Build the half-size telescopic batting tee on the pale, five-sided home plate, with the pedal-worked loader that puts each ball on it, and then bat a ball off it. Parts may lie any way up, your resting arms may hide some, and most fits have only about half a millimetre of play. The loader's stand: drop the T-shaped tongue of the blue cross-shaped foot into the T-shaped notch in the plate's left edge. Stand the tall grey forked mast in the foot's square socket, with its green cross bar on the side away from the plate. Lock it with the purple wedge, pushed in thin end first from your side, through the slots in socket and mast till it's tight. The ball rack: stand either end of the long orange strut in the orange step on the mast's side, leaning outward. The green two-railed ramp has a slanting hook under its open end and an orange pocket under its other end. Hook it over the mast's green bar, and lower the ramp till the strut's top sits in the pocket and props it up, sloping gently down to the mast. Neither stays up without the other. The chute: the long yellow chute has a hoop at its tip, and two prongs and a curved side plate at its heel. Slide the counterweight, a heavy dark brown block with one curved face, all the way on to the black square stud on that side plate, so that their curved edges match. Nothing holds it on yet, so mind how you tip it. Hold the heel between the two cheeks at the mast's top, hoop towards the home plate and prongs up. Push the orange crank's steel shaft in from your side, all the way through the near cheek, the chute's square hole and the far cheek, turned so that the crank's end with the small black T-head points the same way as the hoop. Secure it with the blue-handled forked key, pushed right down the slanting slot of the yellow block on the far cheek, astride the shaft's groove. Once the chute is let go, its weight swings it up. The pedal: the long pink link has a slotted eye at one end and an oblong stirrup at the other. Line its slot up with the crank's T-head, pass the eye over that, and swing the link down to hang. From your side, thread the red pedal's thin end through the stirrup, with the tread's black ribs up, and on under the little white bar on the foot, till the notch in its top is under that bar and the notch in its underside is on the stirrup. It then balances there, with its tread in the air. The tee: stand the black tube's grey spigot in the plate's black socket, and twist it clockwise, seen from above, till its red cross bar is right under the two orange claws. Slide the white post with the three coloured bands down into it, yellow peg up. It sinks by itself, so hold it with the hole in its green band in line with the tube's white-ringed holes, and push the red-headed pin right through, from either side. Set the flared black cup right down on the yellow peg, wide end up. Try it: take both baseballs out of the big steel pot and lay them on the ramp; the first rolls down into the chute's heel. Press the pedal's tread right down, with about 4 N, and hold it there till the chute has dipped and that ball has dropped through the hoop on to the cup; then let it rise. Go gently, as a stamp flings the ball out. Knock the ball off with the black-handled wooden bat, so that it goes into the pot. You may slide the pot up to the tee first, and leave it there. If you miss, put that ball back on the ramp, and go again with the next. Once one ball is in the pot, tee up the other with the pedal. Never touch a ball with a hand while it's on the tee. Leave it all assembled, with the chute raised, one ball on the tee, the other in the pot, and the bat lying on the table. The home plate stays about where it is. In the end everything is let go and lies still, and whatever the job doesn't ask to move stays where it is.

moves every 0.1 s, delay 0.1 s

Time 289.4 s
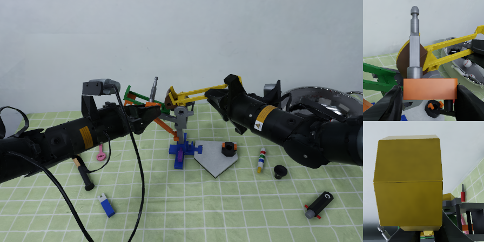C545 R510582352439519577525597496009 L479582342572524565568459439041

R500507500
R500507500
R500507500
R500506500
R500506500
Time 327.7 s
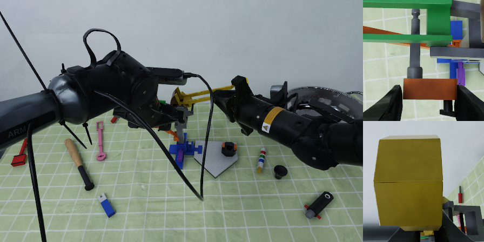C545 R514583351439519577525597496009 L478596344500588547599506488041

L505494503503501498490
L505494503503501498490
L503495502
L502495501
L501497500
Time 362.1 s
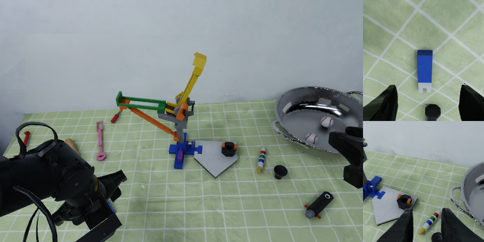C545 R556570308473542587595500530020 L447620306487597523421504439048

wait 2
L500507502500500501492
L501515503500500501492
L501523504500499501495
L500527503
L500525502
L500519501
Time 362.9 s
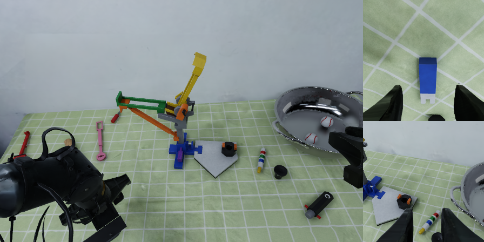C545 R556570308473542587595500530020 L447627308486596523420502440040

L499516501
L498514501
L498512500
L497511500
L496510499
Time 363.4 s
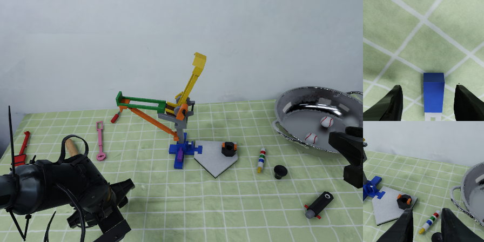C545 R556570308473542587595500530020 L448633309486596523419503441040

L496508499
L497508499
L497508499
L497506498
L496504498
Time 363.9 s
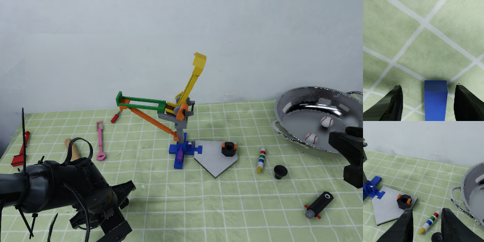C545 R556570308473542587595500530020 L448635310486596523419503441040

L496502497
L497502497
L497502497
L497501497
L498501498
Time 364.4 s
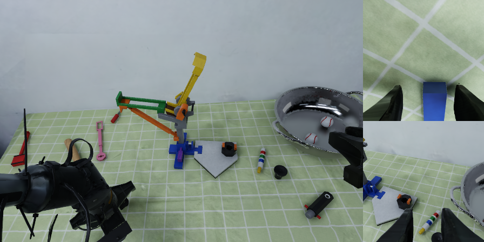C545 R556570308473542587595500530020 L447636309486596523420503440040

L498501499
L499500499
hold
hold
hold
L500500500499500500460
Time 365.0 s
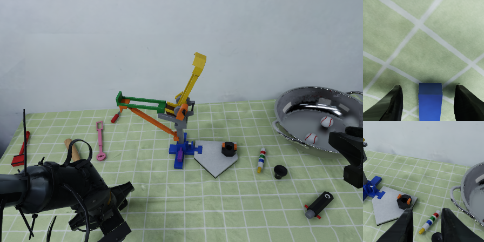C545 R556570308473542587595500530020 L447636309486596523420502440040

L500500500499500500460
L501500500500500500475
L501500501500500500483
L501500501500500500483
L501500501500500500483
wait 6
L500494500
L500488500
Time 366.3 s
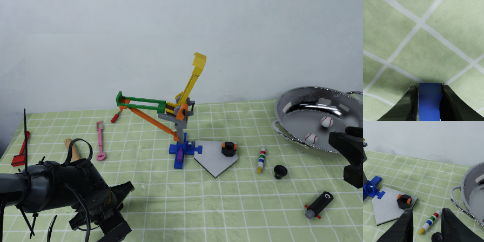C545 R556570308473542587595500530020 L447636309486596523421502439017

L500477500
L500468500501499499490
L506472501503494495490
L511479503504490492490
L515486505505486488490
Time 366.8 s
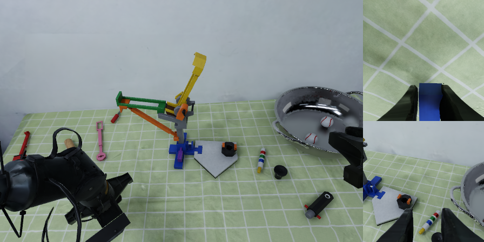C545 R556570308473542587595500530020 L448628310488596524422506437017

L518488507507483486490
L520489509508481484490
L522489512508481483490
L523488512508482482490
L523487512508482482490
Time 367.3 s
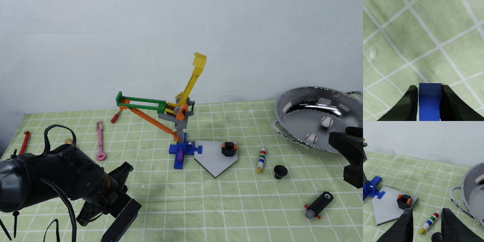C545 R556570308473542587595500530020 L453626312497596528440520423017

L523485513508481481490
L522484513507481481490
L521483512507482481490
L520482513507482481490
L520481513506482481490
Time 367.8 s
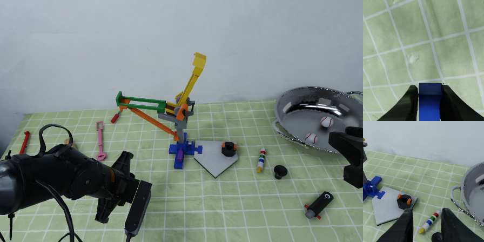C545 R556570308473542587595500530020 L462622317511592537471539413017

L519481513506482481490
L519480513506482481490
L518479514506482480490
L517478513505482479490
L517477513505482479490
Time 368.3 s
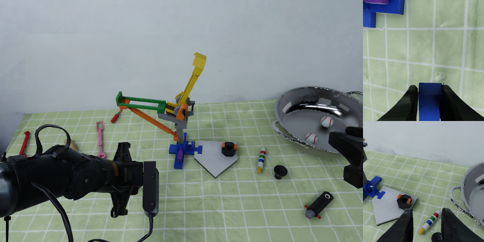C545 R556570308473542587595500530020 L468618321521586546503546411017

L515476513505482479490
L514475513505482479490
L513475513504483479490
L512474512504483479490
L511474512504484479490
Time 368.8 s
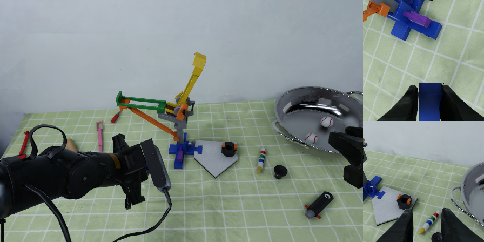C545 R556570308473542587595500530020 L473612325530578555536544418017

L511472513504484478490
L510472513504484478490
L509472513504484478490
L508470512504484478490
L507470512504484478490
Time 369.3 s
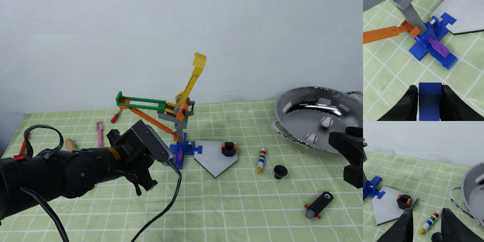C545 R556570308473542587595500530020 L476605330535569563563532430017

L505469512504484477490
L504469512504484477490
L503469511504485477490
L502469511504486477490
L501468510504486477490
